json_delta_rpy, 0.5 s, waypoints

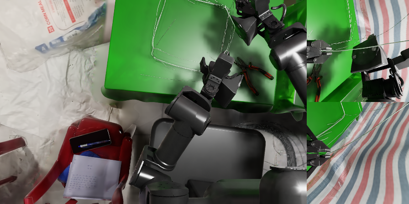R 674 -44 155, 80 40 -45, 52 -84 16, 4. L 451 4 155, 74 -43 -52, -46 -89 7, 4. Camera 228 262 1165, 6 0 -100, 0 -100 0

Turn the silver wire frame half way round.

{"right": {"position": {"x": 7.1, "y": 5.1, "z": -11.9}, "rotation": {"roll": -0.3, "pitch": -0.1, "yaw": -0.1}, "grip": 0.00}, "left": {"position": {"x": 1.6, "y": -13.0, "z": -8.5}, "rotation": {"roll": -1.2, "pitch": 0.2, "yaw": 0.0}, "grip": 0.00}}
